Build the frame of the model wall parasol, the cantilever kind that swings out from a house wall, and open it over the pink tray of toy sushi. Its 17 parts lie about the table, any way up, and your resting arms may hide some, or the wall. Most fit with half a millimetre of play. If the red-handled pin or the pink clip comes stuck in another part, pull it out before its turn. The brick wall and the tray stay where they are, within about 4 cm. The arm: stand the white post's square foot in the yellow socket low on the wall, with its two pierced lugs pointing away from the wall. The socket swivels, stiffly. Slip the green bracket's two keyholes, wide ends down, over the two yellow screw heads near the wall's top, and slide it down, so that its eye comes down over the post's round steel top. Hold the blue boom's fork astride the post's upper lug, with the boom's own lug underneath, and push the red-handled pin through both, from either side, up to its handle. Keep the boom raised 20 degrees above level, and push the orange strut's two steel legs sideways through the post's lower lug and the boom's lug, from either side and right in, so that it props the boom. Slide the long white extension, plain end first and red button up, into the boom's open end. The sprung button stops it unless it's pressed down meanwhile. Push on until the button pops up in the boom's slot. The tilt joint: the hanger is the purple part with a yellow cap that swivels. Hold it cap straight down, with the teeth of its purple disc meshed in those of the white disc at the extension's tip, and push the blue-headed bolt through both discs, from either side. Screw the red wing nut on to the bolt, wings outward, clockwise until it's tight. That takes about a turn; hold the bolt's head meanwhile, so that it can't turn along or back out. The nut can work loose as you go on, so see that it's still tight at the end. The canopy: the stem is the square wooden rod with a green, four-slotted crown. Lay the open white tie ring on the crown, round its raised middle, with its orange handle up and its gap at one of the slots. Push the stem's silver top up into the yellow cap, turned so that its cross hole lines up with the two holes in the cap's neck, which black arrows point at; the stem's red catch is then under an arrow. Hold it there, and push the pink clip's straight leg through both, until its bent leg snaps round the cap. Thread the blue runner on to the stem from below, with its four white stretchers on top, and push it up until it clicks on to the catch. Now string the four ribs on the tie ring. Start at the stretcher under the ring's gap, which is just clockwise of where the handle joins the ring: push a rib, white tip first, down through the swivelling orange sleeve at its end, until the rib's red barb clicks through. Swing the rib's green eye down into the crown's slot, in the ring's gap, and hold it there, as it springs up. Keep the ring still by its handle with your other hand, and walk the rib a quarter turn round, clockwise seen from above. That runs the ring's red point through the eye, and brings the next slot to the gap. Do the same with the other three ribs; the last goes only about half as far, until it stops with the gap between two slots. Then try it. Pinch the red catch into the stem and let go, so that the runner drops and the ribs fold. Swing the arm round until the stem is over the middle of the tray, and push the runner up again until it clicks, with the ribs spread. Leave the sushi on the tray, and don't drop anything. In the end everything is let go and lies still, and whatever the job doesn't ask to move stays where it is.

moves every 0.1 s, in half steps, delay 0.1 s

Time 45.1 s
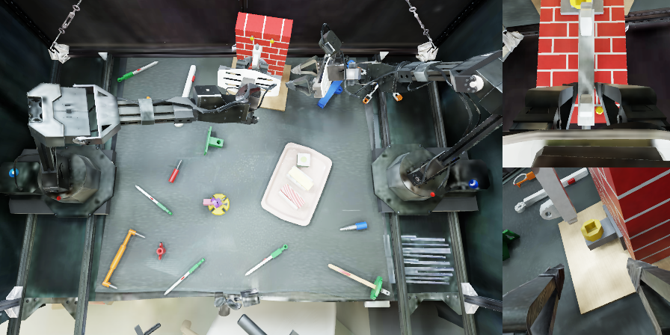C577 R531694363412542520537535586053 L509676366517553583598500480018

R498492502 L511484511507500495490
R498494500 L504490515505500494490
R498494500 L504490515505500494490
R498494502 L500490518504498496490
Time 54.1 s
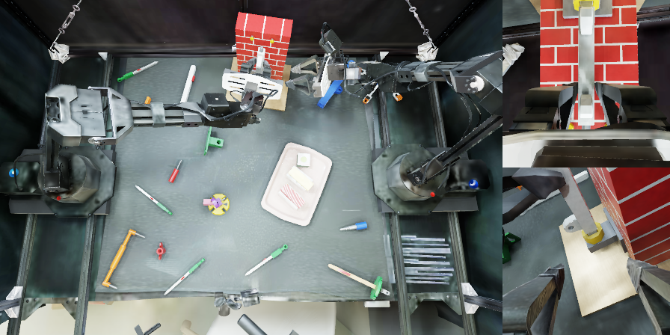C577 R530694363411541521537536586053 L511683370519547586598501478018

L500506498
L498506500
L500510500500500502490
L500514500
L500518498
L498524498
L496530498
L496532498
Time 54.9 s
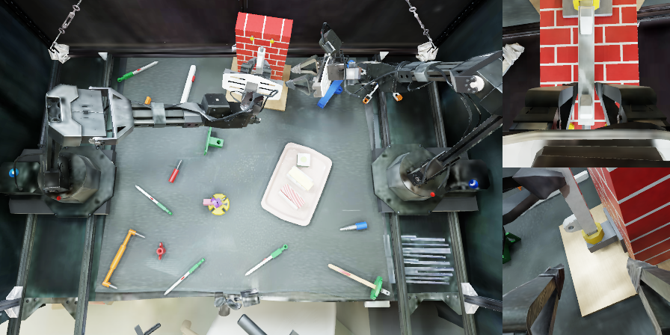C577 R530694363411541521537536586053 L511683370519546587598501478018

L496538496
L496540496
L500500500500500500490
hold
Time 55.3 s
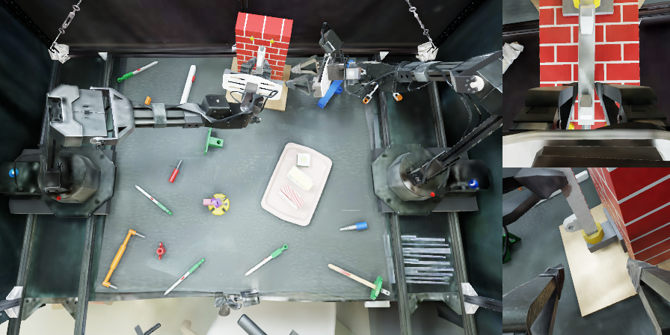C577 R530694363411541521537536586053 L511683370519544587597501478018

L498504502
L498506500
L500510500
L500516500500502502490
L500518500
L496526500
L496530500
L496534500
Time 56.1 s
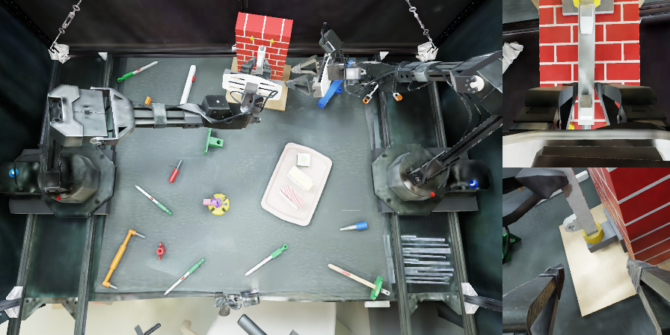C577 R530694363411541521537536586053 L511683371520543588597501477018

L499538492
L499540490
L499542486496502504490
L498548486495502506490
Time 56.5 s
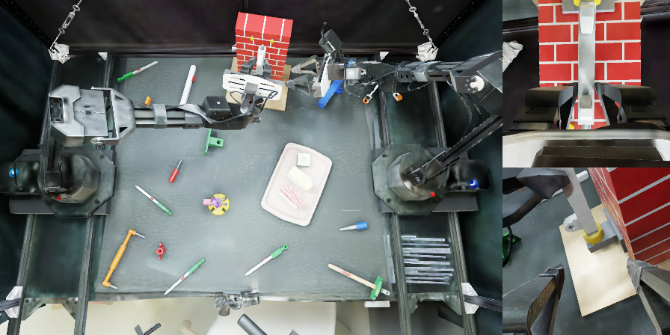C577 R530694363411541521537536586053 L511683371520542589597501477018

L499550486493502505490
L498556484493502505490
L500500500500500500490
hold
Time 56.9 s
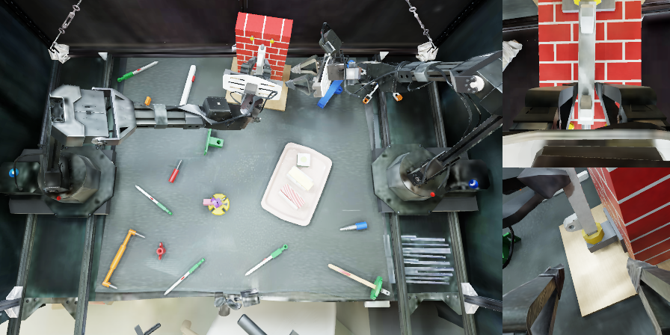C577 R530694363411541521537536586053 L511683371521541589597501477018

L498508500
L500506498
L500514496
L500516496500502504490
L498522498
L498528496
L498530496
L497536494
L494540495
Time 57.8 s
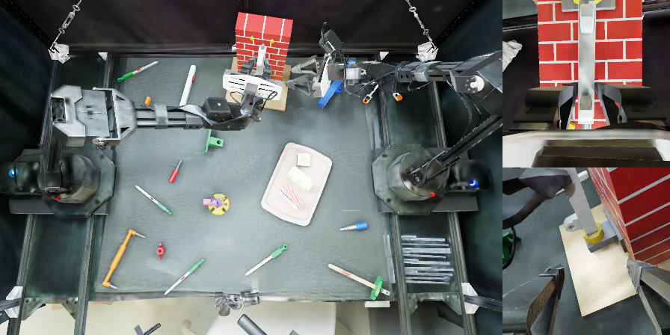C577 R530694363411541521537536586053 L511683371521539590597501477018

L494544495
L497548490496500504490
L500548484494502503490
L500552482494502503490
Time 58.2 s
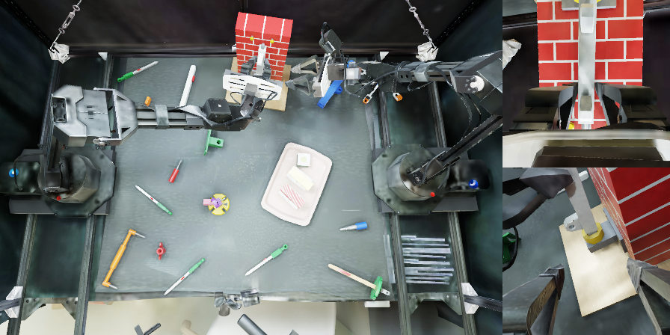C577 R530694363411541521537536586053 L511683372521538590597501477018

L498556482493502505490
L498560482493502505490
L500500500500500500490
hold
